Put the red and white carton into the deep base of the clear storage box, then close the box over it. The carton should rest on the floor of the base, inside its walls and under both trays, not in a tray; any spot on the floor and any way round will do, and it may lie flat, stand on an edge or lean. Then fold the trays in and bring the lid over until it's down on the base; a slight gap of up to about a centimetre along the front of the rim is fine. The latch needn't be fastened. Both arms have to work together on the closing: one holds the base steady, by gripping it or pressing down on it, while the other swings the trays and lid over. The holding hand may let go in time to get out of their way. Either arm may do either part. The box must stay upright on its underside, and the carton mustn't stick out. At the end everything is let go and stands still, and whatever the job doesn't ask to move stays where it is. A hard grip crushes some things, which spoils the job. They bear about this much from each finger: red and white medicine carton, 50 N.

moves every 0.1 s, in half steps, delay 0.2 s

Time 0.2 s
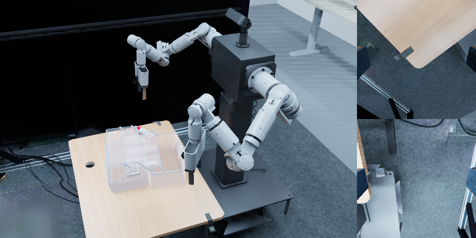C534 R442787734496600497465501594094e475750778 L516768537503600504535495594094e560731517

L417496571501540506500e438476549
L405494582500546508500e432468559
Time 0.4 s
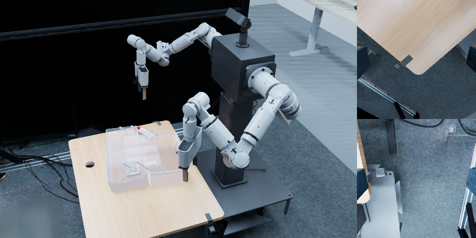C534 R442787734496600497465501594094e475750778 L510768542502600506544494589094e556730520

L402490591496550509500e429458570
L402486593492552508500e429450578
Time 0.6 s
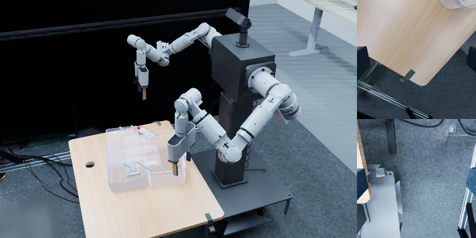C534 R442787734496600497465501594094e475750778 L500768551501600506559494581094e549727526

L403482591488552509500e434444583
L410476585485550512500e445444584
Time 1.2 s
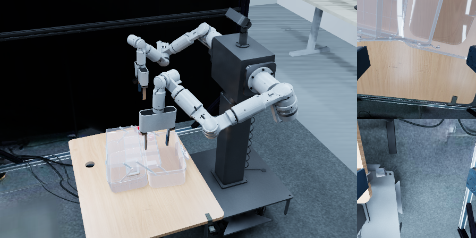C534 R442787734496600497465501594094e475750778 L472762580491600496593510535094e530712551

L476488519491514504500e490478527
L490496502496504501500e497490511
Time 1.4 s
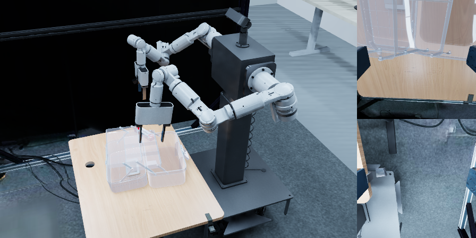C534 R442787734496600497465501594094e475750778 L467759585487599492596515523094e528708557

L496498493
L498500492
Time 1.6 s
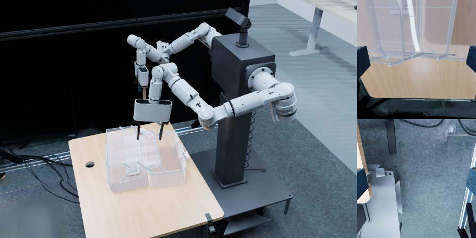C534 R442787734496600497465501594094e475750778 L465758587485598490597517518094e527706559

L500502494
L500502492
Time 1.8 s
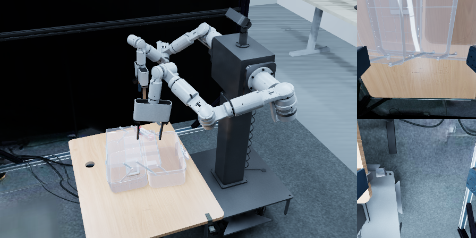C534 R442787734496600497465501594094e475750778 L465758587485598490597516518094e527705560

L500500492
L499500496
hold
R500500498e500500498
R500500494500494498500e499500496
R501502487498486499500e499498494
R499504482497482497500e498498492
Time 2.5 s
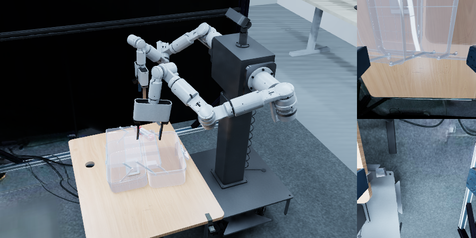C534 R442787734496600497465501594094e475750778 L464758587485598489597517518094e527705560

R500504477497476495500e497498488
R503504470495470495500e497496486
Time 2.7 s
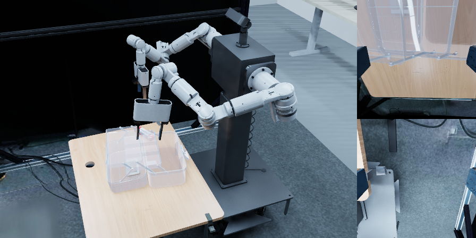C534 R442788733498600497459502591094e475750777 L464758587485598489597517518094e527705560

R504506466493468496500e497498486
R503506462493464496500e496496484
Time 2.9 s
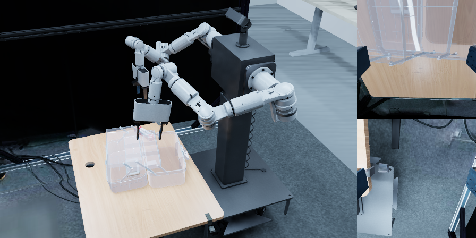C534 R443788730500600495450504587094e474749776 L464758587485598489597517518094e527705560

R504506458490458494500e493494481
R503506456488456495500e495494479
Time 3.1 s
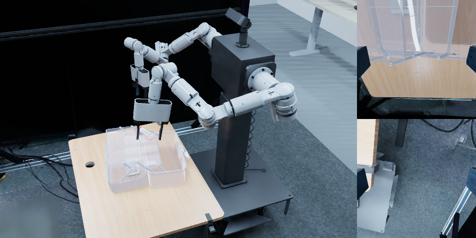C534 R443789727503600492439508579094e474749774 L464758587485598489597517518094e527705560

R505506453489454497500e494494477
R506506451489452497500e494492475
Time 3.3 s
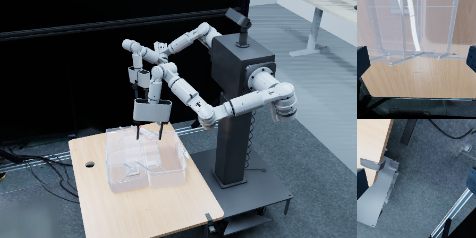C534 R443790722506599489427512567094e473748772 L464758587485598489597517518094e527705560

R507506449486452495500e494490475
R507506449485450498500e494490475
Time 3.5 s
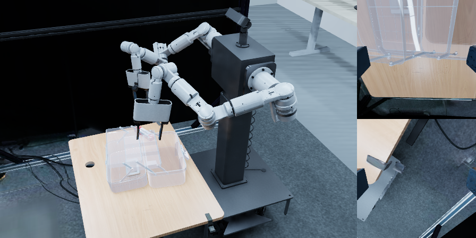C534 R444790717510599486416515553094e473748770 L464758587485598489597517518094e527705560

R507506449485450500500e494490475
R507504449484450500500e494490475
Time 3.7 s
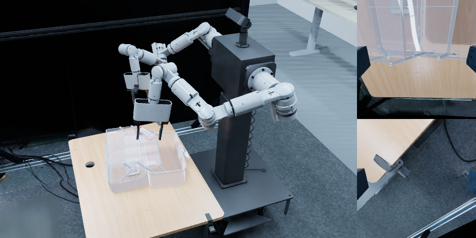C534 R445791712514598483408519535094e472747767 L464758587485598489597517518094e527705560

R508504450484450500500e494490475
R510504450484452500500e494488475
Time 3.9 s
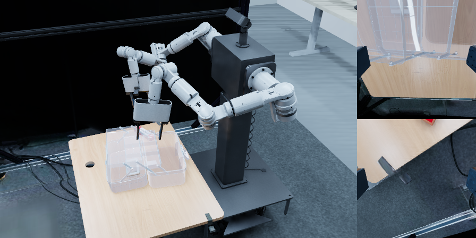C534 R445792706517597481403521515094e471746765 L464758587485598489597517518094e527705560

R510504452482454501500e495488474
R509504454482456503500e496490476
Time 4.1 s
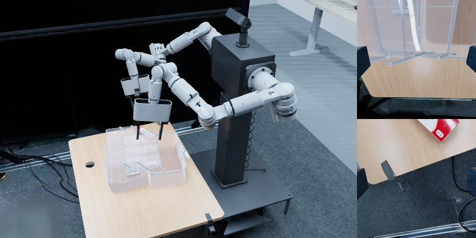C534 R446792701521595478402521495094e471745762 L464758587485598489597517518094e527705560

R508504457484458502500e496488476
R508504459484460502500e496488476
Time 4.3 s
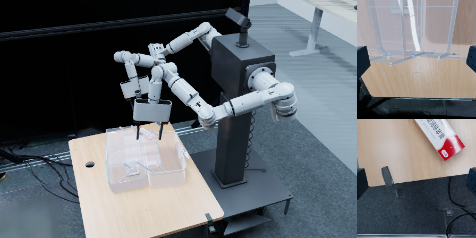C534 R447793697524594476404520481094e470744760 L464758587485598489597517518094e527705560

R507502461483462504500e497490480
R506502466484466504500e497492482
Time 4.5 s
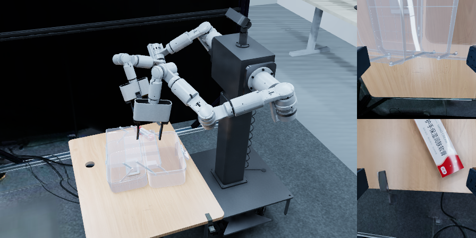C534 R448793692528592474410516460094e470742757 L464758587485598489597517518094e527705560

R507502469486470503500e497490482
R505502472487472505500e498492484
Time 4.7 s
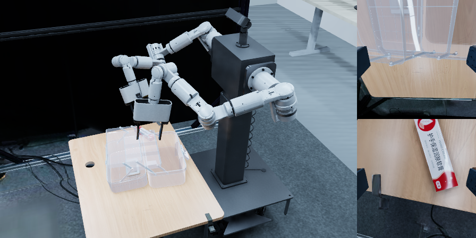C534 R449794688530591472416512447094e470741755 L464758587485598489597517518094e527705560

R504504476489476505500e498492486
R503502481490480502500e499492488
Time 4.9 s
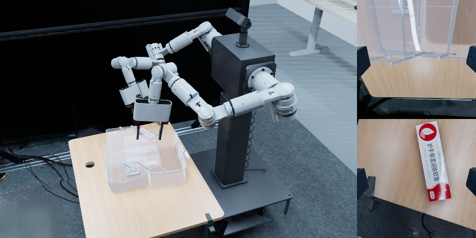C534 R449794686532590471421509439094e469741754 L464758587485598489597517518094e527705560

R502502485492484502500e499494490
R503500489494490501500e500496492
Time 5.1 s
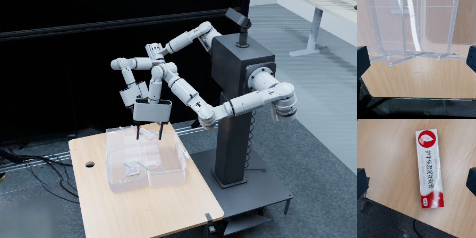C534 R450794683533590470427504432094e469740753 L464758587485598489597517518094e527705560

R502500493498494500500e499498496
Re500498498
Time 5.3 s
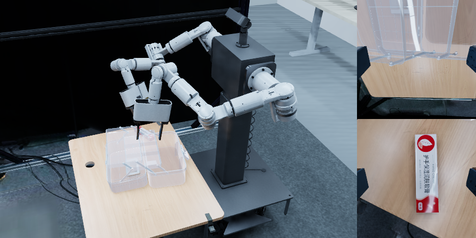C534 R450794681534589470432501427094e469739751 L464758587485598489597517518094e527705560

hold
hold
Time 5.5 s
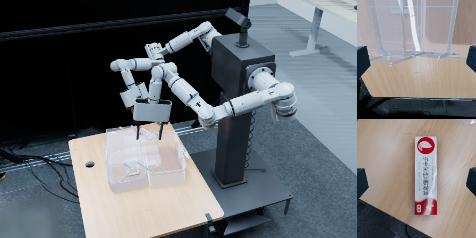C534 R450795681535589470433501426094e469739751 L464758587485598489597517518094e527705560

hold
hold
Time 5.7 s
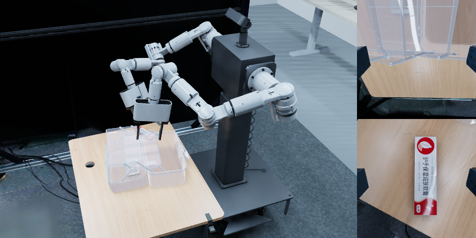C534 R450794681535589470433501425094e469739751 L464758587485598489597517518094e527705560

R494510501500500500494
R489520505500500500494
R487524505500500500489
R487526505500500500489
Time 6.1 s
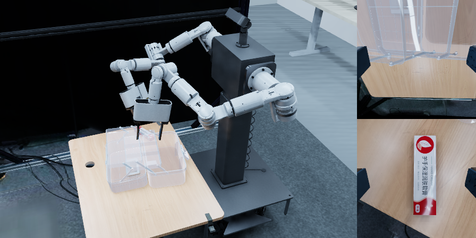C534 R450796681535589470433501425091e469739751 L464758587485598489597517518094e527705560

R486524503500502500493
R486524503
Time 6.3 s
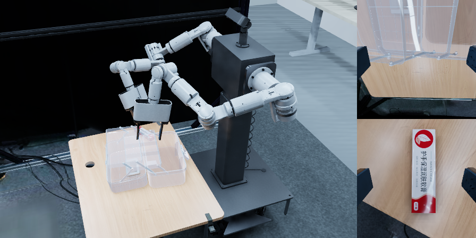C534 R448798681535589470434500425084e469739750 L464758587485598489597517518094e527705560

R489520505
R489520505500500500494
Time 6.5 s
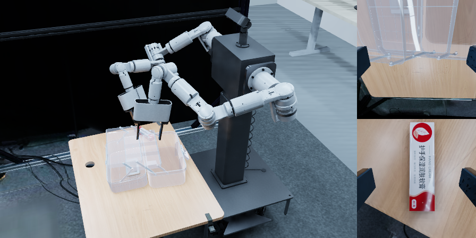C534 R447801682535589469433500426080e469739750 L464758587485598489597517518094e527705560

R488524503500500502494
R488526503500500500489
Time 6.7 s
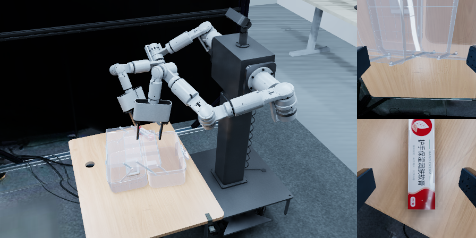C534 R446803682535589469433500426078e469739750 L464758587485598489597517518094e527705560

R489526505500500500489
R490526502500500500493
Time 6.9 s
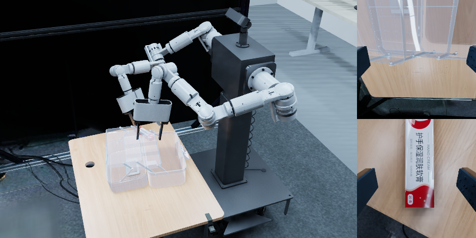C534 R444806683534589469433500426073e469739749 L464758587485598489597517518094e527705560

R488524503
R494514501
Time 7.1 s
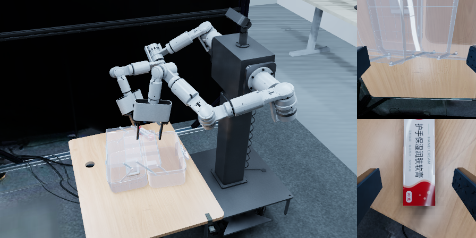C534 R443809683534589469433500426067e469739748 L464758587485598489597517518094e527705560

R498516500500502500494
R500524500500500500494
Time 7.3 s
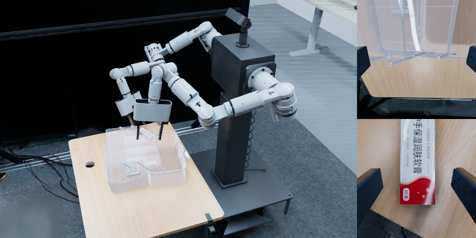C534 R442811684534589469433500425065e469738748 L464758587485598489597517518094e527705560

R500528500
R500528500
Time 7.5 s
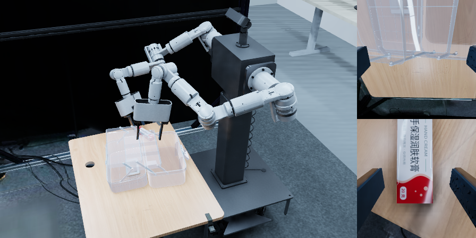C534 R442812683534589469433500426062e469738747 L464758587485598489597517518094e527705560

R500518500
R500506500500502500494
